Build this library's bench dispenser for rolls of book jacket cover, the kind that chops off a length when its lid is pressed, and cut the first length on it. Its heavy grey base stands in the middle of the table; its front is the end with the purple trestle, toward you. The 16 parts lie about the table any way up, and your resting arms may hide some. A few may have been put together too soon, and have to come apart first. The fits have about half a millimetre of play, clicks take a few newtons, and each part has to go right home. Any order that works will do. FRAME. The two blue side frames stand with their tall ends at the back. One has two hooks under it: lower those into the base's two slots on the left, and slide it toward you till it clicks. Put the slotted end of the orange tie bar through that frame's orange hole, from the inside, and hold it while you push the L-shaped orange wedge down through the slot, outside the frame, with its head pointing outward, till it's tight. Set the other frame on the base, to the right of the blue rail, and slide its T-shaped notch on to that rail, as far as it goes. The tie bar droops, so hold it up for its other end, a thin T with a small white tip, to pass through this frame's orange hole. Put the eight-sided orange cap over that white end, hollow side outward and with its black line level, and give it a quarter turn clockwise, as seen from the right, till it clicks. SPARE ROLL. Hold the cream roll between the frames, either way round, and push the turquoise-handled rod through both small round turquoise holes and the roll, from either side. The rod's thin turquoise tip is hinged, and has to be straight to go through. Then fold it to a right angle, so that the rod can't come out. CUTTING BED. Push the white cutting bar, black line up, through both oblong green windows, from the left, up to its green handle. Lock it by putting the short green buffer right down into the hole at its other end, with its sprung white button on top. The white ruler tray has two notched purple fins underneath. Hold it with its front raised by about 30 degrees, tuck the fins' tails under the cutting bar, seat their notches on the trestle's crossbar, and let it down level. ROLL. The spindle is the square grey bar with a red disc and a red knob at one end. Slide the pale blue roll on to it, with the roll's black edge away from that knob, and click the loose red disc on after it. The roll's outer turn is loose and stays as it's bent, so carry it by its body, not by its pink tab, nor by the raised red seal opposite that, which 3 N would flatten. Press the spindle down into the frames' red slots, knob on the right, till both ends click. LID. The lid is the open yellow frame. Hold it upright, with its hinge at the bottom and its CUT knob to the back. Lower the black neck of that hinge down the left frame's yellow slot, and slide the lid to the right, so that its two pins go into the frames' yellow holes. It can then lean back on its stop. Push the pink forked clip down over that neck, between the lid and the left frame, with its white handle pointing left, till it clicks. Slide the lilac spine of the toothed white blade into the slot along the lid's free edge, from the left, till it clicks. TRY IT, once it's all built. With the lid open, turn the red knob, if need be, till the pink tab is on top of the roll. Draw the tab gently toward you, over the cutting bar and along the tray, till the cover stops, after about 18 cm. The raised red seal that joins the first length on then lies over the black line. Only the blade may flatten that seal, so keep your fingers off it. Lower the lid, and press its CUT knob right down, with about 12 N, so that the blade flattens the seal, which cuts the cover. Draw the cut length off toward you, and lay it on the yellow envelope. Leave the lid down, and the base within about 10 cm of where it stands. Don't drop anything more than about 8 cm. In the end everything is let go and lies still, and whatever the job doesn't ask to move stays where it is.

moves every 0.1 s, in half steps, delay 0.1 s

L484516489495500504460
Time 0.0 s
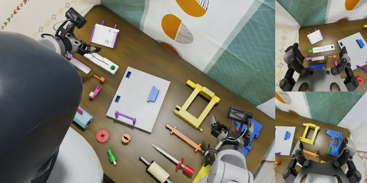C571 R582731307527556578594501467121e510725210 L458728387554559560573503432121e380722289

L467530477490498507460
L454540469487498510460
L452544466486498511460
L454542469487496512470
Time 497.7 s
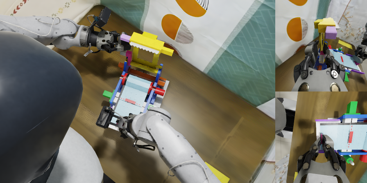C571 R486753306454587520536498593003e559688229 L498723375598499480481473406013e385672358

L532500496
L526498495
L523498497
L508496491514498499500
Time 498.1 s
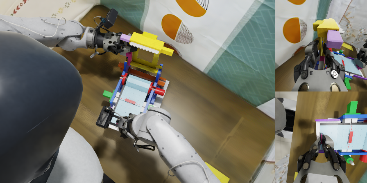C571 R486753306454587520536498593003e559688229 L504724373598499481481472406013e388672359

L498492484528498497500
L489488476532502493500
L489492473534502492500
L489496473535500493500
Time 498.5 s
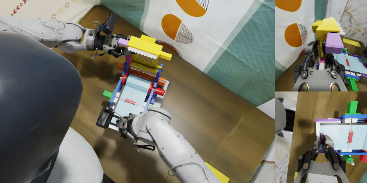C571 R486753306454587520536498593003e559688229 L503722369598499481481496402013e386671359

L488496471535500493500
L487498472535500493500
L487500472535500493500
L488504471535500493500
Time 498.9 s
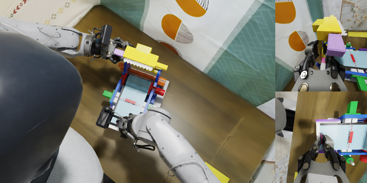C571 R486753306454587520536498593003e559688229 L501722363598500482482524405013e383670359

L489504473535500493500
L489506473534502495500
L489508476534500495500
L490512477535500493500e488506497
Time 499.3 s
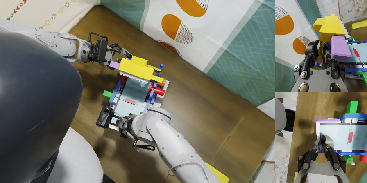C571 R486753306454587520536498593003e559688229 L499724358598499481484549414013e381669359

L489514476535500493500e489508496
L489514478535498493500
L489516478534500495500
L489520478534500495500
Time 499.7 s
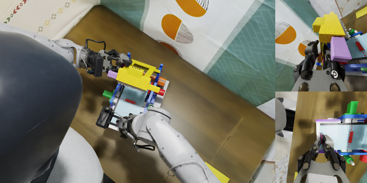C571 R486753306454587520536498593003e559688229 L497726353598500481487571431013e380670358

L492522479535500493500
L493524480535500493500
L494524482534500495500
L494526485534500495500
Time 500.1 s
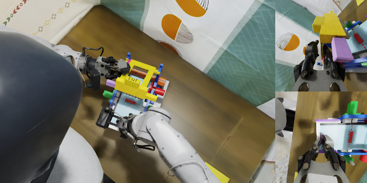C571 R486753306454587520536498593003e559688229 L495731349598500481491588453013e382671358

L493526488534500495500
L495518494520498497500
L496514495515498496500e490520493
L498512497519500496500e487524490
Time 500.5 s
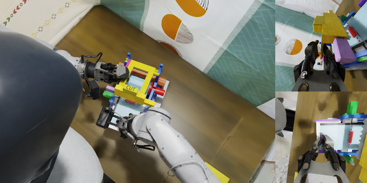C571 R486753306454587520536498593003e559688229 L495735346598500480494595470013e383673358

L497508500512498496500
L498504501510498497500
L500508500513498498500
L500510500515500496500e490520490
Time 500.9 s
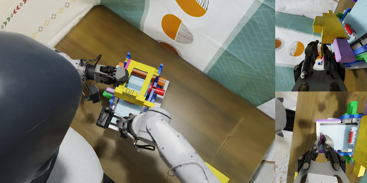C571 R486753306454587520536498593003e559688229 L494738345598500481496598480013e382676357

L500510500515500496500e486524488
L498508504512498496500
L498508501510498497500
L500504500506498498500
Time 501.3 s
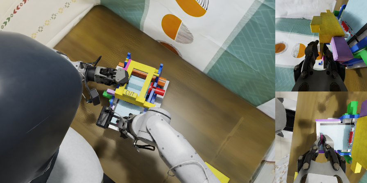C571 R486753306454587520536498593003e559688229 L494739346598500481498599490013e381679355

Le491508494
Le491508494
L497500502
hold
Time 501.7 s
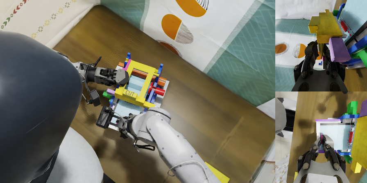C571 R486753306454587520536498593003e559688229 L494740345598499481499599490013e380680355

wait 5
L491500502
L484500502
L469500506
L458500504500502503500e456500488
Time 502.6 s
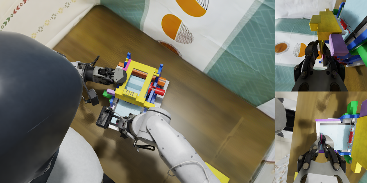C571 R486753306454587520536498593003e559688229 L491739346598499481499599490013e377679354

L461482502504510505500e450486490
L468460501506516505500
L492436496510524507500
L508426491514530509500
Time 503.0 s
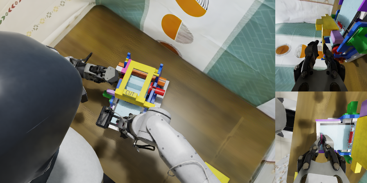C571 R486753306454587520536498593003e559688229 L484734345595506469491599494013e370673354

L518424487516532508500
L516434488517532510500
L516448485520532513493
L518456487521530512493
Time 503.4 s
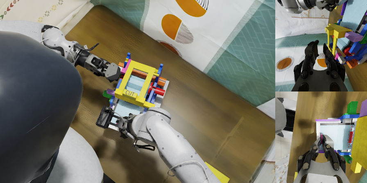C571 R486753306454587520536498593003e559688229 L486722341584519449483598509008e371664357

L520462483521530514500
L520470483522528516500
L521476484522526516500
L520484483522524519500
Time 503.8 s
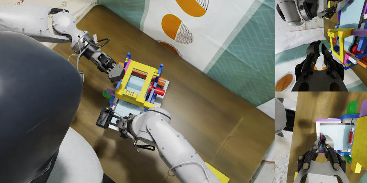C571 R486753306454587520536498593003e559688229 L489717337568537437474593527002e378657360

L520494483526522521500
L520504480526522521500
L519524478524518522500
L517536480523514523500
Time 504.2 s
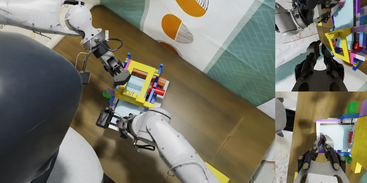C571 R486753306454587520536498593003e559688229 L493719333551558437466581547002e388652362

L510526487514508515500
L508522494509506508500
L504528499508502507500
L504526495506502505500
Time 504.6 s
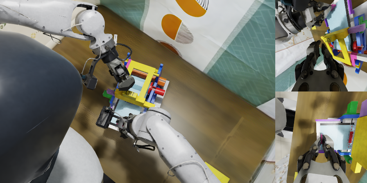C571 R486753306454587520536498593003e559688229 L494724331543567440462574555002e395650362

L502522496505502506500
L502520496504502505500
L502512499
L500514500
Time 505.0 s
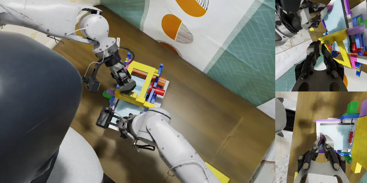C571 R486753306454587520536498593003e559688229 L495727330541569441461572557002e398650362

L501516502
L500518500
L500512500
L500508500
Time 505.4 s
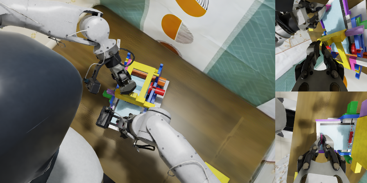C571 R486753306454587520536498593003e559688229 L495730330541570441461572557002e398651362

hold
hold
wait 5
L499506498501500502500
L499514496
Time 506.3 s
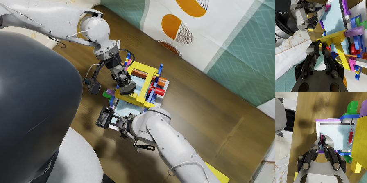C571 R486753306454587520536498593003e559688229 L495731330541570441460572558002e399652362

L498518494501500504500
L498518497
L499514498
L496512498
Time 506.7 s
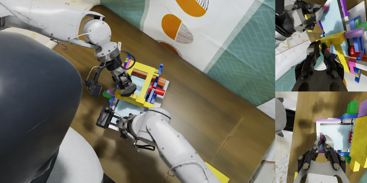C571 R486753306454587520536498593003e559688229 L495733330540571441459571558001e400653362

L497512500
L496512498
L496512498
L496514498
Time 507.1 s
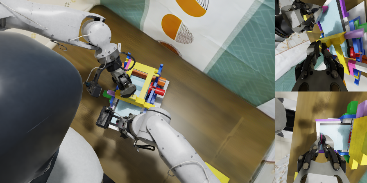C571 R486753306454587520536498593003e559688229 L495735329540570441460571558001e400653362

L496516498501500502505
L496514498501500502505
L496510501501500502505
L496508501501500502505
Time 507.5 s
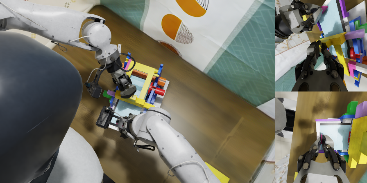C571 R486753306454587520536498593003e559688229 L495735329540570441460571558001e400654362

L496508501501500502505
L496508501500500503505
L496508501500500503505
L496508501501498502505
L496508501501498502505
L493508500500500503505
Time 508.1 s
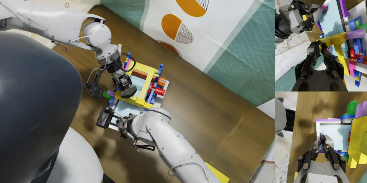C571 R486753306454587520536498593003e559688229 L495735329540570442460571558000e401654362

L493508500500500503505
L494508499501500502505
L494508499501500502505
L494508499500500503505
L494510499500500503505
L494514499501500502505
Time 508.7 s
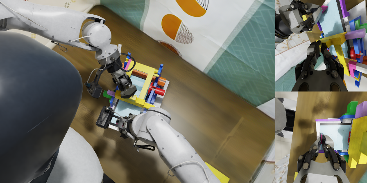C571 R486753306454587520536498593003e559688229 L495736329540570441460571558000e401654362

L494512499501500502505
L492512499502498503505
L492512499502498503505
L493512500501500504505
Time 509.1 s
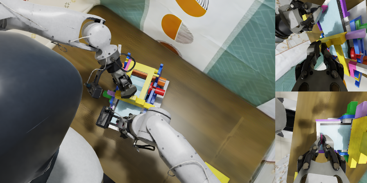C571 R486753306454587520536498593003e559688229 L496736329541570442460571558000e400654362

L493512500500500503505
L493512500500500503505
L492512499501500502505
L492512499502500503505
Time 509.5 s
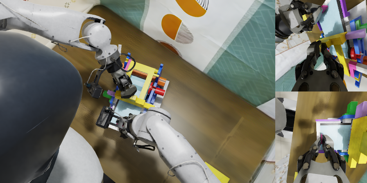C571 R486753306454587520536498593003e559688229 L496736329541570441460571558000e401654362

L493512500501500504505
L493512500501500504505
L493512500501500504505
L493512500502500503505
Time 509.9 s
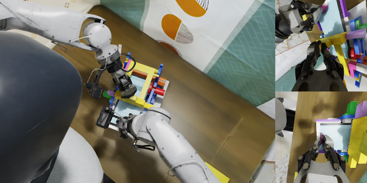C571 R486753306454587520536498593003e559688229 L496736329540570441460571558000e401654362

L492512499502500503505
L493506500502500503505
L492502503500500503505
L494496505500500503505
L495488506501498502505
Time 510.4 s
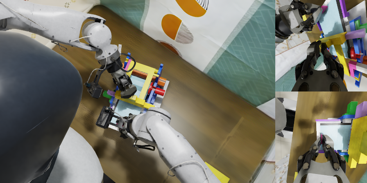C571 R486753306454587520536498593003e559688229 L495735329539571441460571558000e401653362

L500482507501498502505
L502480506500500500505
L502472506500500500505
L504466505500500500505
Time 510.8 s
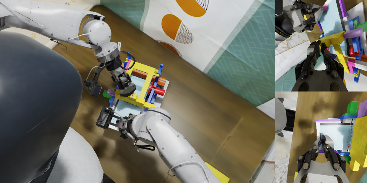C571 R486753306454587520536498593003e559688229 L495732330539571442459570558000e400651362

L504460502502500499505
L504456499500500497505
L504468499500500497505
L503484500499500498505
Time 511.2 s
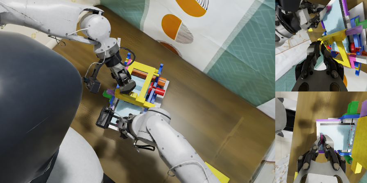C571 R486753306454587520536498593003e559688229 L495726331539572442459570559000e399649362

L502492499499500498505
L503492500499500498505
L503492500502500499505
L504494499502500499505
L503494500499500498505
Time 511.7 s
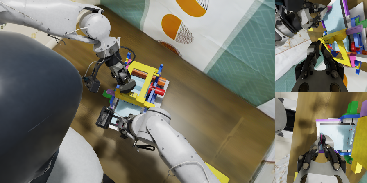C571 R486753306454587520536498593003e559688229 L495726330539572442459570559000e398648362

L500498500500500500505
L500500500500498500505
L500500500500500500505
L500500500500500500505
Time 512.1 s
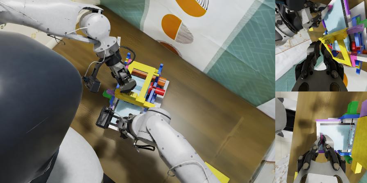C571 R486753306454587520536498593003e559688229 L495725330539571442459570558000e398648362

L500500500500500500505
L502500499500500500505
L499500498500500500505
L499500498500500500505
L500500500500500500505
L501500502500500500505
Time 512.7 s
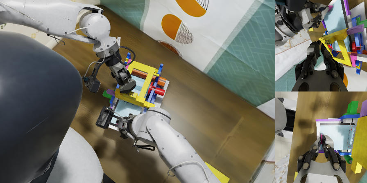C571 R486753306454587520536498593003e559688229 L495725330539571442459570558000e398648362

L501500502500500500505
L500500500500500500505
L500500500500500500505
R499500498 L500500500500500500505
R498500494 L500500500500500500505
R496500491 L500500500500500500505
R496500488 L500500500500500500505
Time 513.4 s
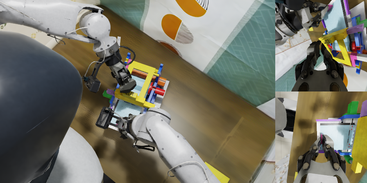C571 R486753305454587520536498593003e559688229 L495725330539571442459570558000e398648362

R495500486 L500500500500500500505
R495500486 L500500500500500500505
R497500492 L500500500500500500505
R498500497 L500500500500500500505
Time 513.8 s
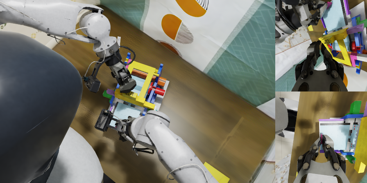C571 R485753303454587520536498593003e560688227 L495725330539571442459570558000e398648362

L500500500500500500505
L500500500500500500505
L500500500500500500505
R496498491 L481506514499498498505
R494496485497500500498 L465512529496494495505
R494492482496498501498 L450522543496490495505
R492488483 L445526544496490495505
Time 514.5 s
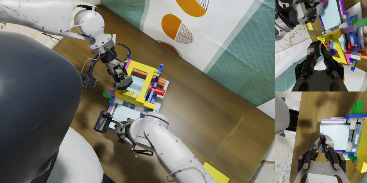C571 R484753300454587518536500593003e560687226 L490727336544569442459572556000e392649362

R494488485 L449524541495490496505
R495480486500500503498 L449524541496490498505
R498474487 L447524545496490498505
R501470492 L447524545496488498505
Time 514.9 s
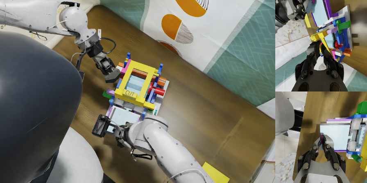C571 R483750296453587516535502594003e561685223 L479731344550566443458575551000e382651361

R519476486504502505498 L447524545498488501505
R537482479505504506498 L445524544500488500505
R549490475504506505498 L448522544500488500505
R564500472502508503500 L447524543500488503505
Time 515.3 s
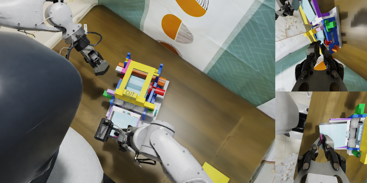C571 R488747292450584518536501593003e562681215 L469735353555565447455576547000e373653359

R561500469503506508500 L449524541501488504505
R567504467504508509500 L447524543501488504505
R549502478502506506500 L465516527501494502505
R550506477500508503498 L466516528502494503505
